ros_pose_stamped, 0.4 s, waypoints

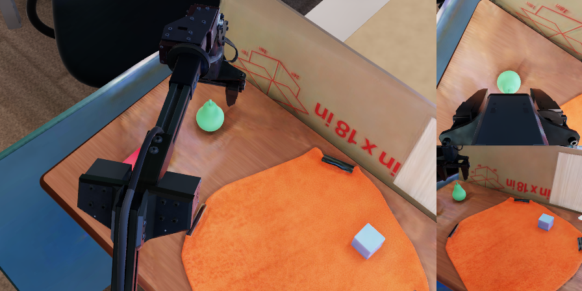R 375 230 81, 8 4 -100, 52 -85 1, 51. Camera -2 -151 818, 37 36 -85, 70 -72 0
pose: {position: {x: 0.3750, y: 0.2304, z: 0.0809}, orientation: {x: -0.962, y: -0.271, z: -0.042, w: 0.007}}
gripper: {position: 0.0512}

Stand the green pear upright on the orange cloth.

pose: {position: {x: 0.3759, y: 0.2312, z: 0.0462}, orientation: {x: -0.961, y: -0.274, z: -0.036, w: 0.006}}
